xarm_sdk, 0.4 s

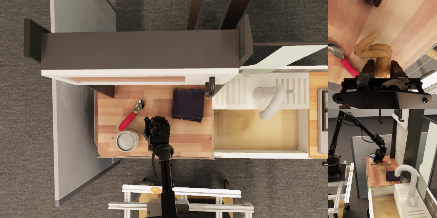R 285 115 55, -17 26 -95, -82 -57 -1, 24. Camera 350 26 911, 2 6 -100, 7 -100 -6
arm.set_servo_cartesian([285.1, 114.8, 55.4, -179.6, 18.0, -55.1])
arm.set_gripper_position(409)

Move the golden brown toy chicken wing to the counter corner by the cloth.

arm.set_servo_cartesian([287.2, 107.8, 67.2, -179.9, 17.7, -55.9])
arm.set_gripper_position(0)
